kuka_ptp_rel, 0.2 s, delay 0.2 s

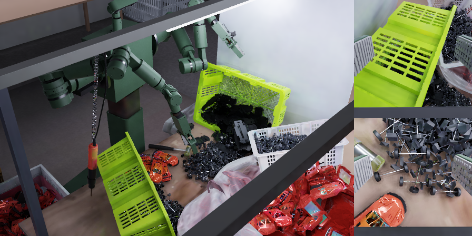R joints 18 112 113 68 -34 24 -6, 433 -18 85, 26 17 -95, 85 -50 15, 85. L joints -148 -119 105 -137 48 144 -5, 467 401 420, 76 2 -64, 31 -89 34, 85. Camera 1213 -1298 1292, -46 68 -56, 83 56 0

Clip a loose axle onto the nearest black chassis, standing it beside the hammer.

L: PTP_REL {A1 1.64, A2 -0.26, A3 4.96, A4 5.79, A5 -3.57, A6 -2.21, A7 -8.09}
